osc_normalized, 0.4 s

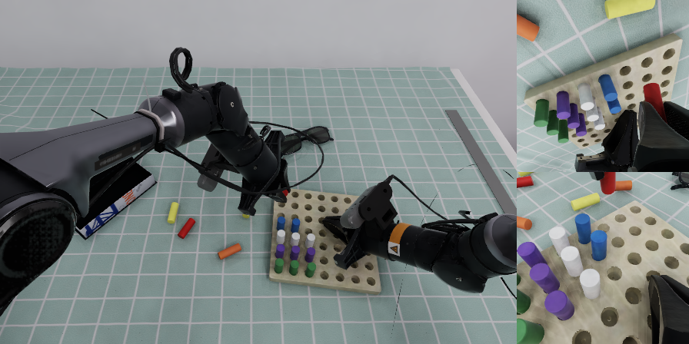R 331 -114 25, 58 60 -55, 71 -70 -1, 0. L 358 -19 84, 4 -46 -89, 90 -37 23, 12. Camera 25 32 554, 63 -2 -78, -2 -100 2

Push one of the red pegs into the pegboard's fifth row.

[-0.004, 0.002, 0.000, 0.000, 0.000, 0.000, 1.00, 0.011, -0.076, -0.027, -0.023, 0.211, 0.098, 1.00]
